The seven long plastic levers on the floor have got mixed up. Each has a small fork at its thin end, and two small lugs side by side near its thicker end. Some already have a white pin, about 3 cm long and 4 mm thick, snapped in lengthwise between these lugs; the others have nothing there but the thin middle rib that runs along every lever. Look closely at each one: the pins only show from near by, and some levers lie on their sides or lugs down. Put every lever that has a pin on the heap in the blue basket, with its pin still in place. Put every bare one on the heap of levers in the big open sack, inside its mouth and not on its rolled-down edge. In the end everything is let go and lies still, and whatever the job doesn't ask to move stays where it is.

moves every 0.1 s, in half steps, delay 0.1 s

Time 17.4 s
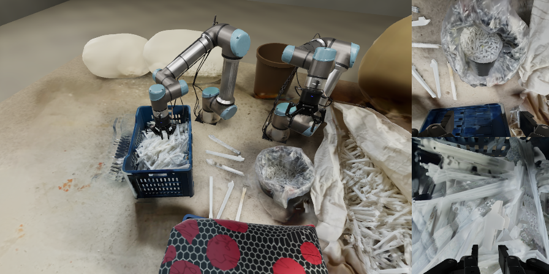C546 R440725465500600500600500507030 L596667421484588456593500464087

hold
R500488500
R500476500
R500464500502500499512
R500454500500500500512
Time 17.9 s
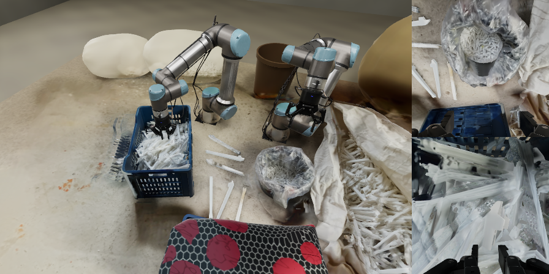C546 R441724465500600500600500507030 L596667421484588456593500464087

R500450500500500500512
R500448500500500500512
R499446498
R499450498
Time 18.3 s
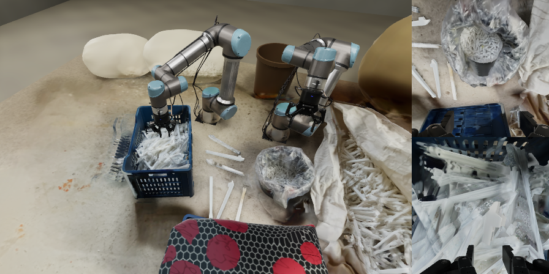C546 R441719465501600500600499507042 L596667421484588456593500464087

R499450498
R500450500
R500448500
R500448500
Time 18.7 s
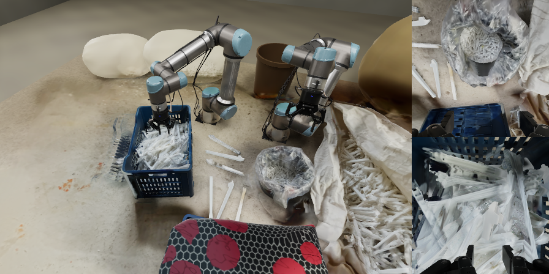C546 R440714465501600500600499507042 L596667421484588456593500464087

R500446500
R500450500
R500462500
R500474500
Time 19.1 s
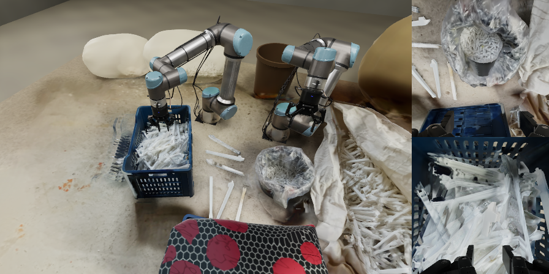C546 R440708465501600500600499507042 L596667421484588456593500464087

R500484500
R500490500
R500494500
hold
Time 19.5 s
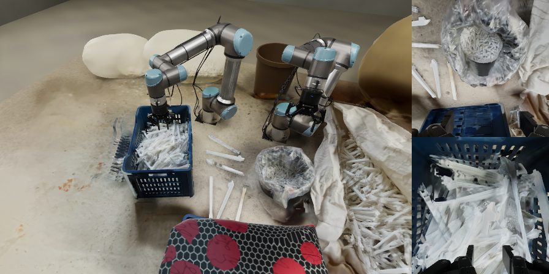C546 R441705465501600500600499507042 L596667421484588456593500464087

hold
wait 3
R489500499498504501500
R457492503496510501500
R407480508492520502500
